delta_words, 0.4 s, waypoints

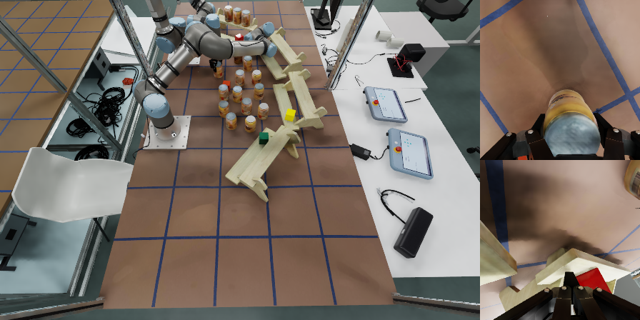R 45 944 1554, -43 67 61, -90 -29 -31, 0. L -161 938 1259, -1 100 0, 49 0 87, 65. Camera 1005, -1 87 49, 100 1 0

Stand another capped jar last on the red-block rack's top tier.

R down 3 near 2 tipaway 0 open 1 L left 9 up 99 away 17 tipaway 0 close 40
